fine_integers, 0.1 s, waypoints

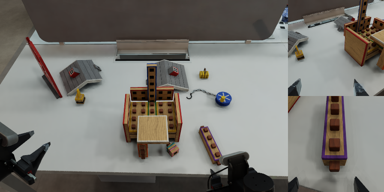R 252 -217 32, 79 22 -57, 26 -97 -2, 61. L 250 291 228, 83 -48 -29, -51 -86 -3, 59. Camera -1 -1 701, 64 4 -77, 2 -100 -3
25216,-21715,3199,-26433,-3340,-13876,6076,24951,29135,22779,22249,-6398,16614,5913

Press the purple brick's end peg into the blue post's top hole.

26071,-22057,4292,-26129,-2981,-14639,6160,24774,29545,21871,22590,-5859,16420,5990
